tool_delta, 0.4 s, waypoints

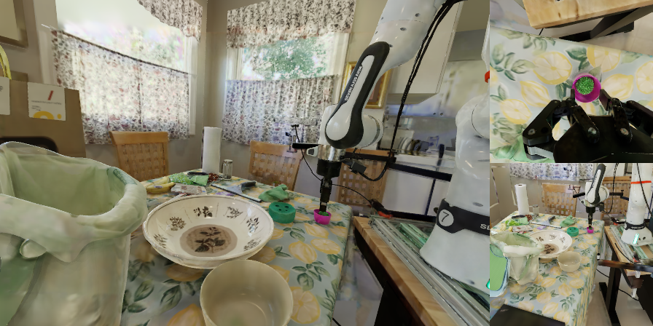R 301 268 654, 2 100 -1, -38 0 -93, 49. Camera 326, 2 20 98, 100 -8 0

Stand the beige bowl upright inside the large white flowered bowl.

R468671453486495518493
